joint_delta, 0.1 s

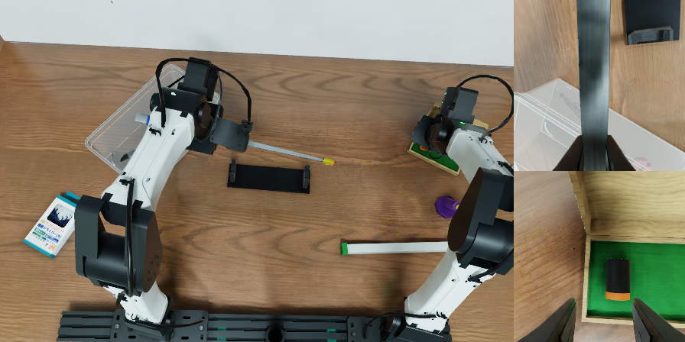R joints -12 116 77 -21 6 11, 471 -374 77, 48 -20 -85, -43 -90 -3, 35. L joints -13 102 85 -54 1 90, 400 164 172, 34 -8 -94, -92 19 -35, 14. Camera -23 57 933, 41 0 -91, 4 -100 2

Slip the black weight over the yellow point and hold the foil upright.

R492521506512522501501 L500500500500500500486
